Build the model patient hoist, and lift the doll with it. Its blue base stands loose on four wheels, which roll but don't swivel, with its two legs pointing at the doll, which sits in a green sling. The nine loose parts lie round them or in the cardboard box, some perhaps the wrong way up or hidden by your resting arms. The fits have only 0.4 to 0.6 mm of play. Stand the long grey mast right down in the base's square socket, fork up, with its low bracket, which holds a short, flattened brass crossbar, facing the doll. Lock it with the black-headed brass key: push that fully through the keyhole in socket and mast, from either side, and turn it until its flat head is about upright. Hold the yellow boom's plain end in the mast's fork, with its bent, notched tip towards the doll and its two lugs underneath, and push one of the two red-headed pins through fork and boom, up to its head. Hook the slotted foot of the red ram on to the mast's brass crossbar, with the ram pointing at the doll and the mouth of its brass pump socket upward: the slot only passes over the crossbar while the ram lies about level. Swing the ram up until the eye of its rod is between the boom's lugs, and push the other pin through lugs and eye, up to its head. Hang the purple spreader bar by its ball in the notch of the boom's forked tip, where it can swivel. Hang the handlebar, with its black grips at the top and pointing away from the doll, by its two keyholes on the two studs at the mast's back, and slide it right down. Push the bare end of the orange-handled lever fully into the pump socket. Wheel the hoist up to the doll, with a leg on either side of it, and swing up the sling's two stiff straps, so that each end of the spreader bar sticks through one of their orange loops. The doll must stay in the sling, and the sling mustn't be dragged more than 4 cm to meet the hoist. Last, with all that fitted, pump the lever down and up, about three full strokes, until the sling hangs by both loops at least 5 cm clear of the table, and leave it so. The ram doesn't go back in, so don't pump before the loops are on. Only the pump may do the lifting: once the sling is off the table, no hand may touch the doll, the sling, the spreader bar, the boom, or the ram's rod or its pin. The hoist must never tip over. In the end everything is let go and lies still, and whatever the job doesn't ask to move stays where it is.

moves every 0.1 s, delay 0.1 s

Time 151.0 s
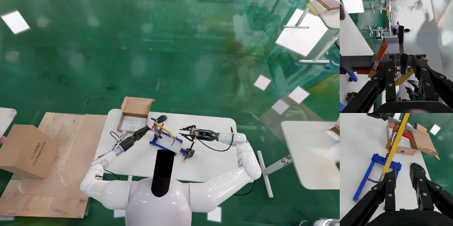C559 R518808397420547538523466591025e605748309 L461816410574502568502400500030e386785300

L498500501499500500477
L499499500500500500485
L500500501500499501495
L501500500500500500495
L499501500500500500495
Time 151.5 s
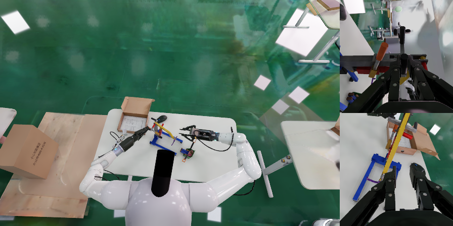C559 R518808397420547538523466591025e605748309 L461816410573502568502400501013e386785299

hold
hold
hold
hold
hold
R507508505496502499482
